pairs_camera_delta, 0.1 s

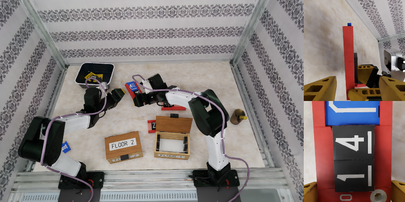R -58 -3 994, -63 16 76, 71 -25 65, 70. L -156 -31 942, 62 -41 67, 49 -47 -73, 44. Camera 893, -3 -56 -83

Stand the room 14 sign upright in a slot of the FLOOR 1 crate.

R: grip=-11 | L: position x=+4 y=+9 z=+10 rotation rx=-1.0 ry=-0.2 rz=+1.4 grip=+1
